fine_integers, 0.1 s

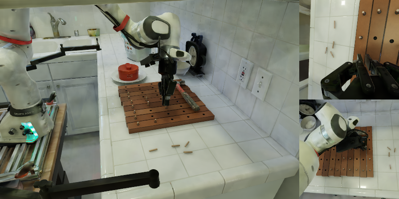R 555 -166 85, -18 -50 -85, -12 87 -48, 15. Camera 344 -796 500, 19 83 -52, 97 -23 0
55501,-16623,8534,1120,-28372,7501,1479

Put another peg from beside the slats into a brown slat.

54007,-20066,8629,1395,-27276,5777,1447
